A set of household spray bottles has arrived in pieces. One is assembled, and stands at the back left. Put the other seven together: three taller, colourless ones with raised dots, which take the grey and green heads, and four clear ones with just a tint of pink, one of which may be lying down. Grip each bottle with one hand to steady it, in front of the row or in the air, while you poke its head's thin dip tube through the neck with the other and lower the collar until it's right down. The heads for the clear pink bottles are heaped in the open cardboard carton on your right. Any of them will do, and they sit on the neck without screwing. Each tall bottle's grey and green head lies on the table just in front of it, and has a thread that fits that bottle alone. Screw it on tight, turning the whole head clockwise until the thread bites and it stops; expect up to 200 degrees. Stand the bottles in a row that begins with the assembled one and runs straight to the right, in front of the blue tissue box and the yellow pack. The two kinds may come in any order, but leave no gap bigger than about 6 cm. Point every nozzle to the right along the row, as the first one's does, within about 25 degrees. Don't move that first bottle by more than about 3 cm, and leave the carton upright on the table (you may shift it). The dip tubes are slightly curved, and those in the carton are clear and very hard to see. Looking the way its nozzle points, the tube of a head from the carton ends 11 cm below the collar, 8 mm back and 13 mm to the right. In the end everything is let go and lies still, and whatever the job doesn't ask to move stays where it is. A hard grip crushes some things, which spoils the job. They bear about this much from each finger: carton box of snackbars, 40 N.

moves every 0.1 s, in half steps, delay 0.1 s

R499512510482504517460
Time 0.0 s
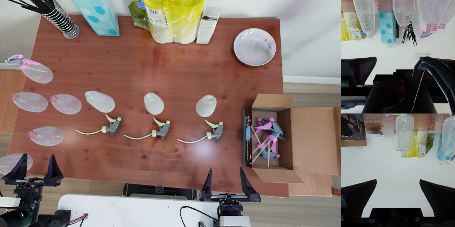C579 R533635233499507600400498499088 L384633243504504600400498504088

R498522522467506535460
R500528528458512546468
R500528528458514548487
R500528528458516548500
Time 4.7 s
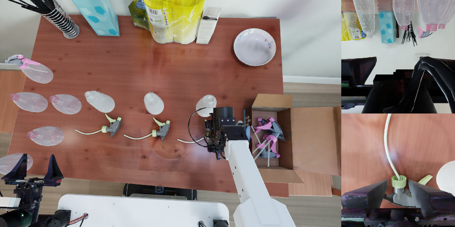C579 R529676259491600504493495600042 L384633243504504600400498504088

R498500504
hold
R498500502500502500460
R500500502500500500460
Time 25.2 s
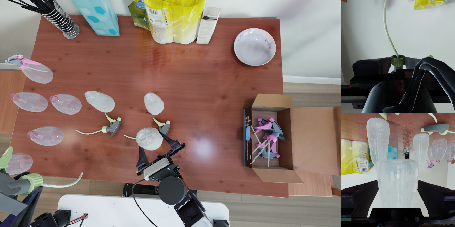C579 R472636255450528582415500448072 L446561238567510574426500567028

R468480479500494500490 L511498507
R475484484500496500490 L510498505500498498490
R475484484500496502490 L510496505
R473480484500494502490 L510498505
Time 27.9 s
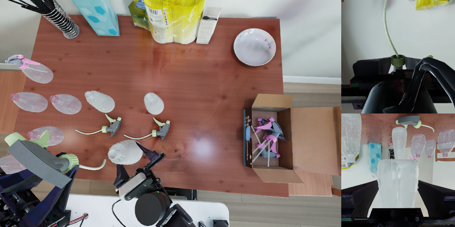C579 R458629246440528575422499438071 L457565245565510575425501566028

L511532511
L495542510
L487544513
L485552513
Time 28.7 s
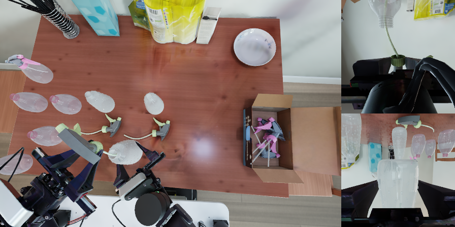C579 R458629246440528575422499438071 L457586250565511575425501566028

L511546485
L509524491
L507514491
L511514487
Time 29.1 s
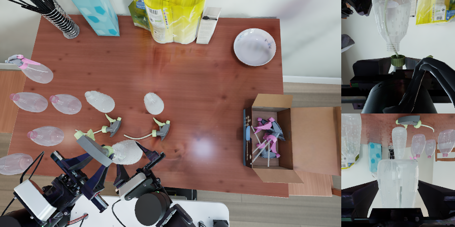C579 R458629246440528575422499438071 L459595247566511574425501566028

L509522489
L507520493
L502510496
L502512498
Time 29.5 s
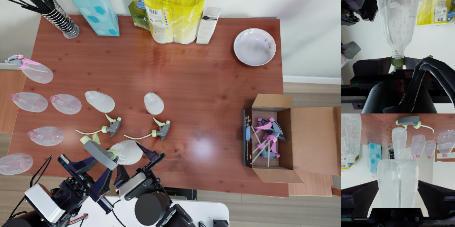C579 R458629246440528575422500438071 L460598245566509575425501566028

L502518500
L502522498
L502526498
R502496502 L502530498
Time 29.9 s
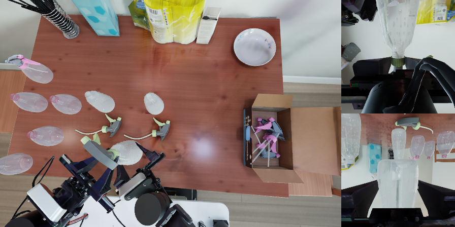C579 R457629245440528575422500437071 L460600246566508575425501566028

R504498504 L500524498
R504498504 L500520498
R502496504 L502520498
R502496504 L502518498497502506490
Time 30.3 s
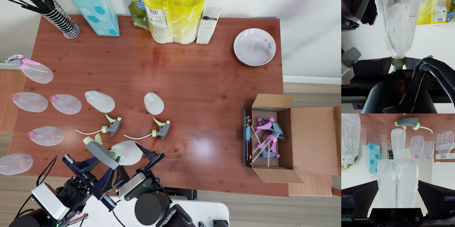C579 R457630245440529574422500437071 L460601245566506575425502566028

R504496504 L502518498497502506490
R502494502 L502518498497502506490
R502496502 L502518498495502506490
R502496502 L500516498495502506490
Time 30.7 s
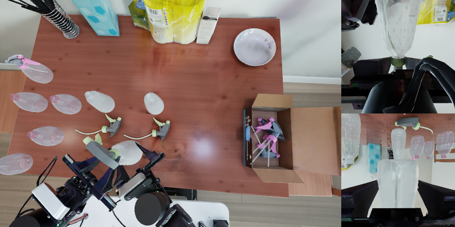C579 R457630245440529574422500437071 L460601246566506575425502566028

R502496502 L500516498497502506490
R502496502 L502512498
R502494504 L502510498
R502494504 L502508498
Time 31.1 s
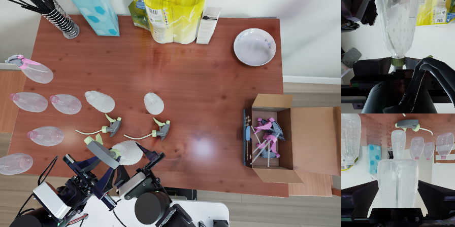C579 R457631245440530574422500437071 L460602246566507575425501566028

R502494502 L502508498
R502494502 L500508498
R502494502 L500508500
R500494504 L500506500
R500492504 L500504500
R500492504 L500504500
R500492502 L500504500
R500494502 L500504500
R500494502 L500504500
R500494502 L498504500
R500494502 L498504500
R500494502 L500504500
R500494502 L500504500
R500494502502482500490 L498504500498516502490
R498496500502466500490 L498506500498532502490
R498498498502454500490 L498508498498542502490
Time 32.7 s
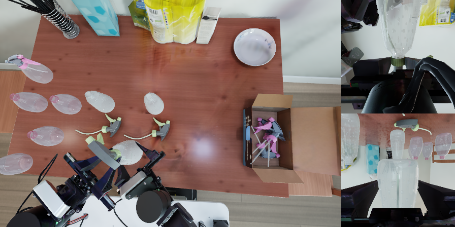C579 R457630246436529571426500433072 L460602245571507570430502571028

R498502496500452498490 L500510496498546502490
R499502494500452498490 L501508494500548502490
R497504492500450498490 L505508490500550502490
R497506488500448498490 L505508486500552502490
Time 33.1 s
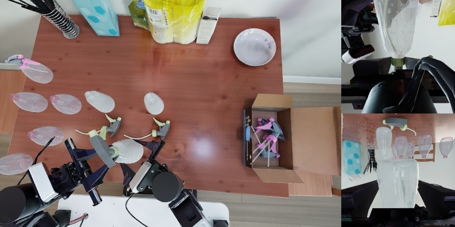C579 R457630246419528551446499416072 L459602247586507550450502587028

R495506486500446498490 L503508486498554502490
R496504482498444500490 L504508482498554502490
R496506476498442500490 L504510480498556502490
R496506472498458500490 L504510478498540502490
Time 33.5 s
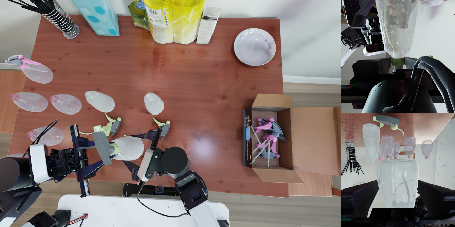C579 R457629248408528529470500405071 L460602248597507525475501597028

R495506469496474502490 L502510476498524502490
R493502469496482502490 L502506476498514500490
R494500471496482504490 L504506478498512500490
R494500473496484504490 L504506480496512500490
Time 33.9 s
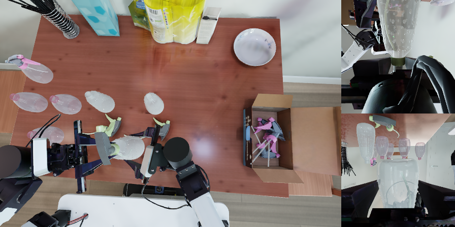C579 R458630248407529522478501403071 L460603247598508517483500599028

R494500473496484504490 L504504480496512500490
R494500475496486502490 L504504482498512500490
R494500479498488502490 L503504484498510500490
R495498484498490502490 L503504488498508500490
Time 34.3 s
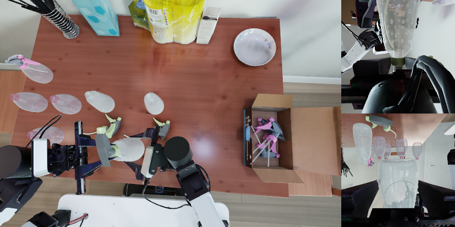C579 R458630247406529518481499402071 L460603246599508514486501599028

R495498488500492502490 L503504490498506500490
R495498490500494502490 L503504492
R497498494 L502504496
R497498494 L502502496
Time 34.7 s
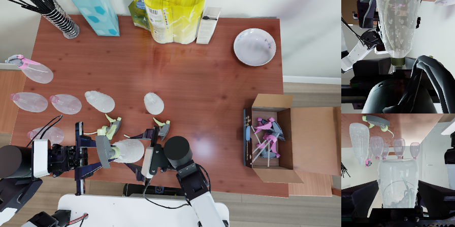C579 R458630246406529516483498401071 L460603245599508512487501599028

R497498494 L502502496
R496498496 L500504496
R498498496 L500504498
R498498496 L502504498
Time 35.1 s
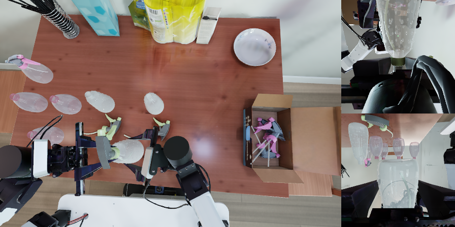C579 R457630245405529515484498401071 L460603245599508512488501599028

hold
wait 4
R500498498500482500490 L500504500500512500490
R500498498500464500490 L500504500500522500490
R501502494498452500490 L500502496500530500490
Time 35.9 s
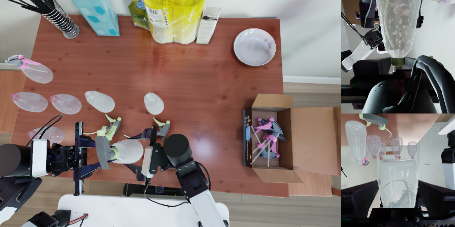C579 R457630246405528510490499401071 L460602245599508508491500600028

R501504484498448500490 L501504490498534502490
R500500472496442504490 L502504480496540500490
R501496464495440506490 L502500472496546498490
R501494462493458509490 L503498470498536496490
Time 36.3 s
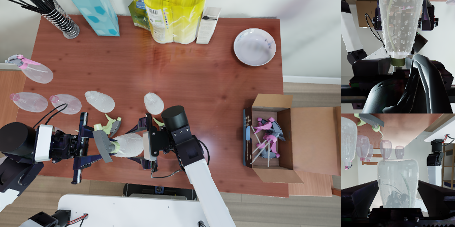C579 R457631249407533485516501401071 L460604248599510495505501600029

R505494464489480507490 L500498478500520496490
R502492476491492507490 L501496488500508498490
R502492482491494507490 L501494494
R502492482489494507490 L500494496
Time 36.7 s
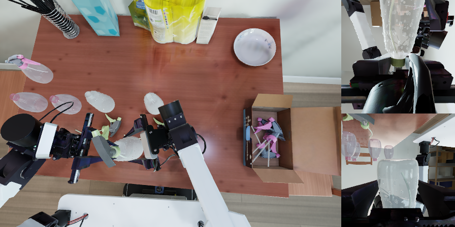C579 R457631246409532474527501404071 L460604245598509484516501599028

R502492482489494507490 L500494496
R501492486491494507490 L500494496
R499492490493496507490 L500496498
R499494492495498506490
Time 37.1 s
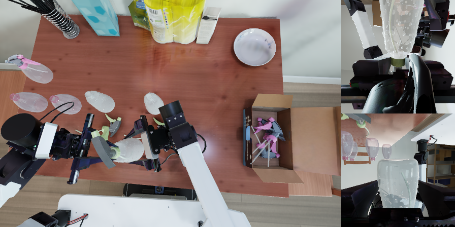C579 R457631245409530472529499404071 L460604244598509483517503598028

R500496496
hold
hold
hold
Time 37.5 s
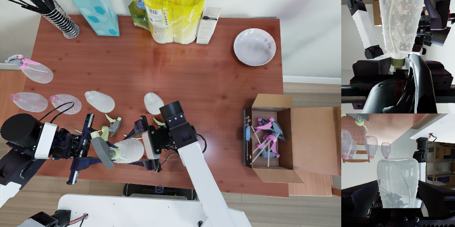C579 R458630245409528471530498405071 L460604244598508482518502598028

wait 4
L502500504500498500515
L502500504500498500515
L502500504500498500513
R502514504501502490490 L499500506
R504516504501502490490 L499500506
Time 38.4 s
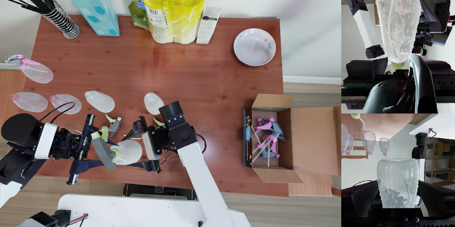C579 R457628244408524469531499405071 L460603244598508480519502598042

R504516504501502490490 L500500504
R502516504503502492490
R502514504503502494490 L467490511502486504500
R502512504 L432478518503476506500
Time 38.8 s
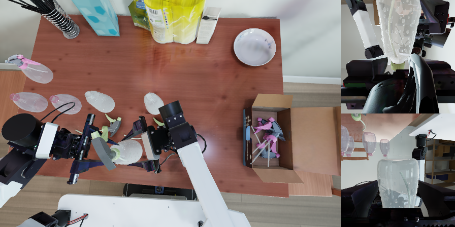C579 R457628244408526470531499405071 L459604244598509482517504598042

R534524529498528496490 L440498521501472516500
R567540556498554496490 L470518517500474526500
R583540586502572496490 L508558521492476541500
R582538592502576496490 L530578521491478551500
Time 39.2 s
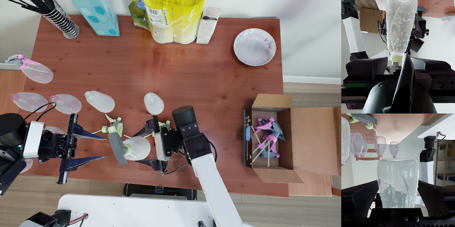C579 R465632248404525488512499401071 L451608248597523499498512599042

R582536590500576496490 L538588521493484558500
R586534592500578498490 L536582525495488558500
R588534592502578500490 L536576525501494558500
R590534590502580500490 L536576525503498560500
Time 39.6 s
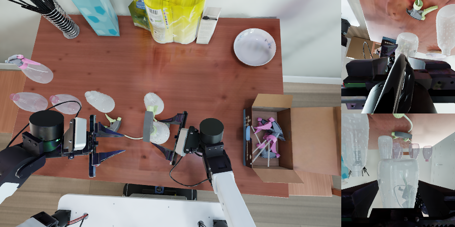C579 R480639262408526530469499405071 L458627251581559504482518597042

R594532591504580500490 L534572525507502561500
R596530591504582500490 L532570525507506561500
R601530589504582500490 L530566523509512561500
R603528585504582500490 L530564523511516559500
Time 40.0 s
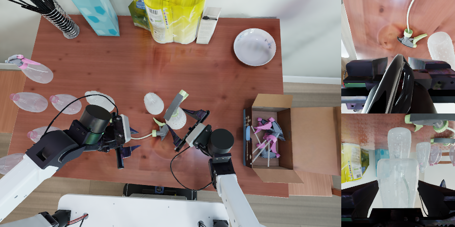C579 R495646276431526567430500428071 L464643255548587503478509597042

R607528584504582502490 L530562521513520557500
R607528580504582502490 L530562523513522557500
R610526578504582502490 L528562521511522557500
R610524576506582501490 L526562518511524557500
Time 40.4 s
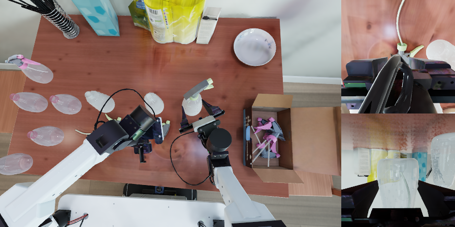C579 R511653290467526591406500466071 L470657258511599505489496599042

R600526573506576501490 L515536511507516535500
R592526570504568500490 L500510502503508514500
R564522570504548500490 L501488508
R542522568502530500490 L507490511503500492500
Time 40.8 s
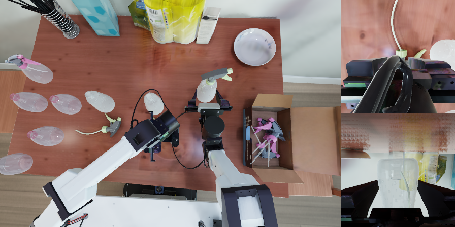C579 R525658305504525597400500504071 L471664259488599508499492600042

R525528556500516500490 L511490507501502492500
R522532546500512500490 L513490507501502492500
R520532526500512500490 L510494505501502494500
R517530510500510500490 L502504500
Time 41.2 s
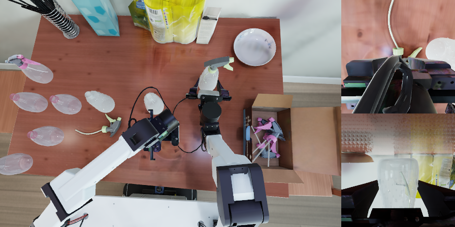C579 R527663316510524596401500510071 L472662260490599510499490600042

R518528502502510500490 L502504500
R518528500502510500490
R516516497502510500490
R516510495502510500490
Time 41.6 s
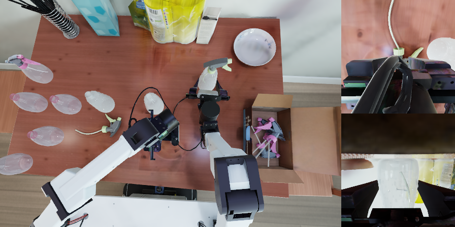C579 R527667318510524596401500510071 L472663260491599509499491600042

R516508495500510498490
R516508495500510498490
R516510495500510498490
R517510493500510500490
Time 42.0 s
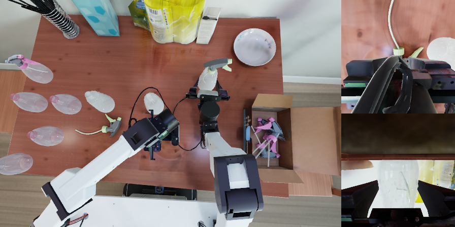C579 R528667318510523597401499511071 L472663260491599509499491600042

R513510493498508500490
R510510495496506500490
R508508497
R506508497
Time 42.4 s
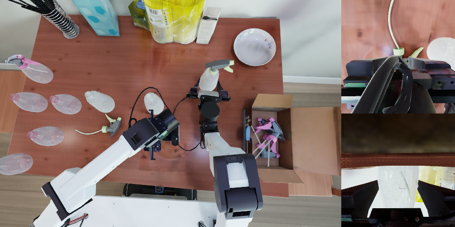C579 R529667317513523597401498514071 L472663260491599509499491600042

R504508496
R502508498
R502506498
R502506498
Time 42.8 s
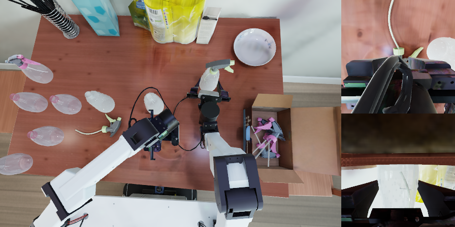C579 R529667317514523596401499515071 L472663260491599509499491600042

R502506498
R502504498
R502504498
R502504498
R500504500
R500504500
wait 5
R500504498500500498517
R500502500500500498517
R500502500500498500515
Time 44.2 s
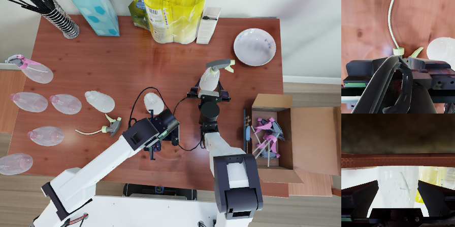C579 R530670317515526595401500516079 L472663260491599509499491600042

R493468509512496503500
R489462511514496503500
R491474509510496503500
R492488503
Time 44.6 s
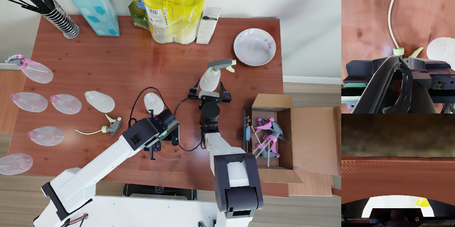C579 R530669317515525596401500516087 L472663260491599509499491600042

R492484475 L500526504
R491474447 L497554506
R490464437 L497564510
R491460439 L499556514
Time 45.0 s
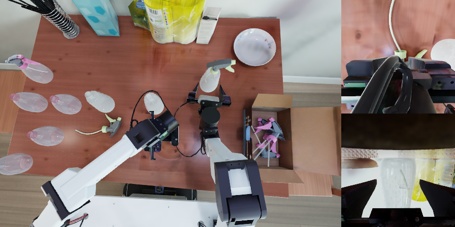C579 R528666310513525596401500513087 L471670260489599508500492600042

R497450446 L501538514
R498442452 L501530510
R499452464 L499520508
R501456468 L499510506
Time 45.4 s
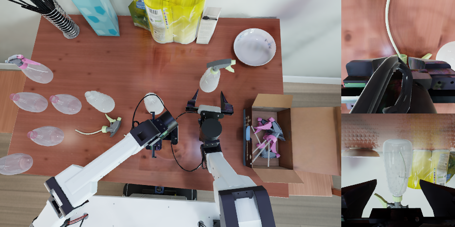C579 R527655301513523597401500513087 L471677261490599509500491600042

R503454468 L500504504
R503448470
R502472480
R501482484
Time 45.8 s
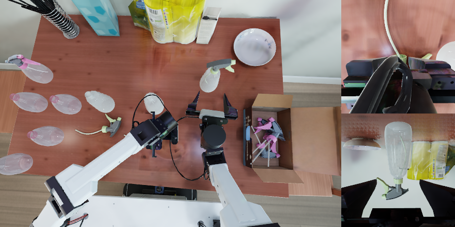C579 R527645295513522597401499513087 L472678262491599509499491600042

R503482484
R501474484
R501482486
R501488488
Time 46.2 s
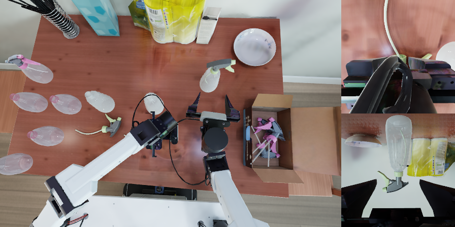C579 R527641293513523597401500513087 L471678262491599509499491600042

R503490490
R503490490
R503490492
R503488492
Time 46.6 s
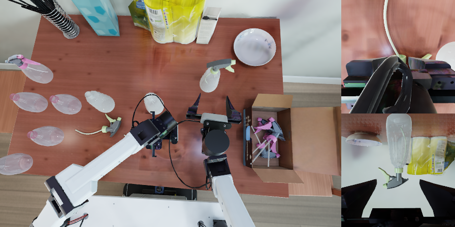C579 R527638291513523596401500513087 L471678262491599509499491600042

R503492494
R502496496
hold
hold
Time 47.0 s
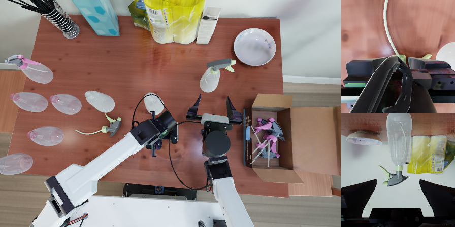C579 R527637290513523596401500513087 L471678262491599509499491600042

hold
L500500500500498500460
L500500500500498500460
L500500502500500500472
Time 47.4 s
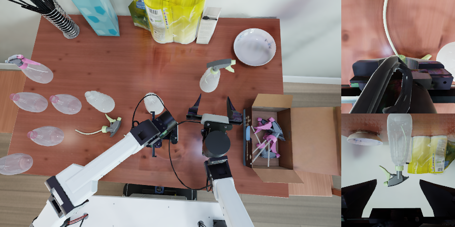C579 R527637290513524596401500514087 L471678262491599509499491600028

L500498502502500500473
L500498502502500500473
L500470500
L502440496
L497416492505498494490
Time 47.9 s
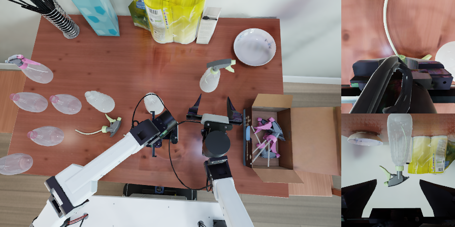C579 R527637290514524596401500514087 L472675262491599509499491600028

L491408483507494491490
R461512492498486500500 L482392476516488477490
R419526485498472500500 L474380472525482466490
R393532481498462500500 L476372474532480457490
